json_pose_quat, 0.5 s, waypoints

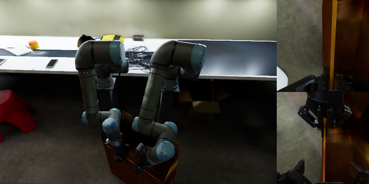R -597 -57 498, 22 39 -89, 86 -51 -1, 88. L -547 35 435, -14 -25 -96, 85 -53 1, 6. Camera -1049 -74 1419, 77 4 -64, 5 -100 0
{"right": {"position": [-0.597, -0.057, 0.498], "rotation": [0.117, -0.846, -0.480, -0.199], "gripper": 0.088}, "left": {"position": [-0.547, 0.035, 0.435], "rotation": [0.075, 0.865, 0.480, -0.124], "gripper": 0.006}}

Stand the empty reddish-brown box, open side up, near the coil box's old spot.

{"right": {"position": [-0.597, -0.049, 0.495], "rotation": [0.121, -0.848, -0.474, -0.202], "gripper": 0.083}, "left": {"position": [-0.547, 0.034, 0.435], "rotation": [0.073, 0.866, 0.479, -0.123], "gripper": 0.000}}
